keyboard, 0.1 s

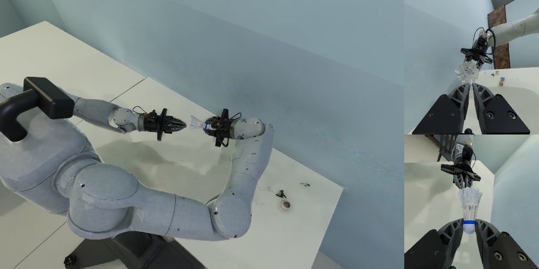R 28 708 580, -68 52 53, 23 -53 82, 22. L -71 715 587, 99 -1 -11, -11 21 -97, 4. Camera 883, 1 80 60, 100 -1 0

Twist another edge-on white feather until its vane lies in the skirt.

R> x22 L> d1 x1
